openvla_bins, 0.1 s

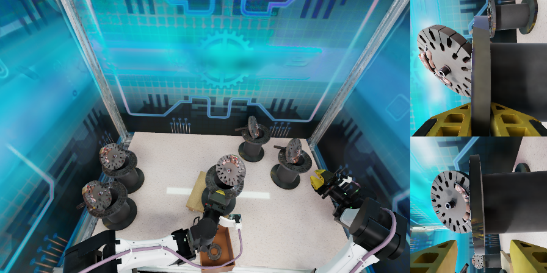R 493 174 858, -54 -61 58, -4 70 71, 42. L 56 212 703, 37 -63 68, -10 70 70, 13. Camera 895, 1 -68 -73

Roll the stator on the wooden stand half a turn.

128 128 128 128 128 128 114 131 128 128 128 121 120 0
